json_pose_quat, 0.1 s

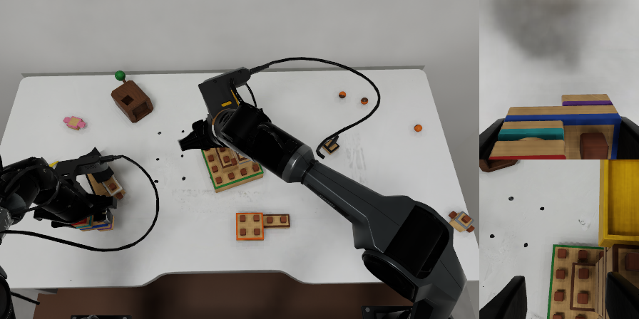R 378 55 232, 55 29 -79, 41 -91 -4, 45. L 234 324 96, -5 -14 -99, 9 -99 13, 63. Camera -1 4 850, 44 0 -90, -2 -100 -1
{"right": {"position": [0.378, 0.055, 0.232], "rotation": [0.089, -0.925, -0.194, -0.315], "gripper": 0.045}, "left": {"position": [0.234, 0.324, 0.096], "rotation": [0.067, 0.997, 0.041, -0.026], "gripper": 0.063}}

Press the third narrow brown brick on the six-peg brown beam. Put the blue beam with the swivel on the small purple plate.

{"right": {"position": [0.373, 0.094, 0.235], "rotation": [0.125, -0.902, -0.218, -0.351]}, "left": {"position": [0.231, 0.287, 0.098], "rotation": [0.116, 0.991, -0.050, -0.039], "gripper": 0.022}}
